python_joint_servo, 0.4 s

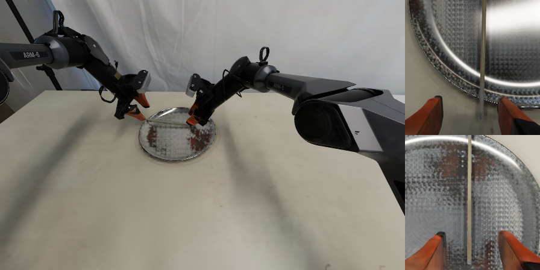R joints 17 152 -130 45 60 -83, 503 29 47, 11 66 -74, 99 -10 6, 48. L joints -2 138 -116 -24 64 105, 520 196 54, 18 -36 -92, -97 10 -23, 45. Camera 67 -8 392, 71 0 -71, 1 -100 1
right.servo_j([0.289, 2.648, -2.275, 0.779, 1.047, -1.453])
right.gripper.move(0.048)
left.servo_j([-0.040, 2.412, -2.033, -0.417, 1.109, 1.838])
left.gripper.move(0.045)

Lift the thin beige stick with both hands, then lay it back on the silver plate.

right.servo_j([0.302, 2.680, -2.313, 0.775, 1.043, -1.437])
right.gripper.move(0.040)
left.servo_j([-0.063, 2.400, -1.984, -0.415, 1.062, 1.834])
left.gripper.move(0.038)
